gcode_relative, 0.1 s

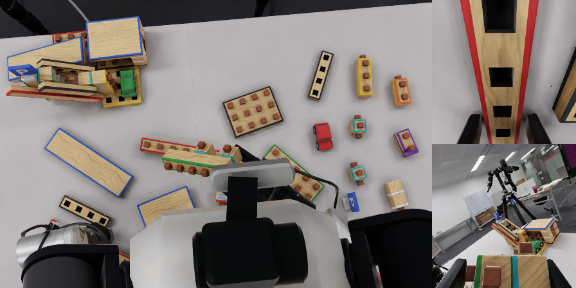R 190 -11 236, 67 73 12, 69 -55 -46, 75. L 40 298 15, -10 -14 -99, 85 -52 -1, 44. Camera 82 21 1224, 15 -2 -99, -10 -100 0

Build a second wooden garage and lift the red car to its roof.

T1 G91 G1 X0.0 Y0.0 Z0.0 A0.0 B0.0 C0.0 S33.6
T2 G91 G1 X0.7 Y1.2 Z4.9 A0.0 B0.0 C0.0 S44.6
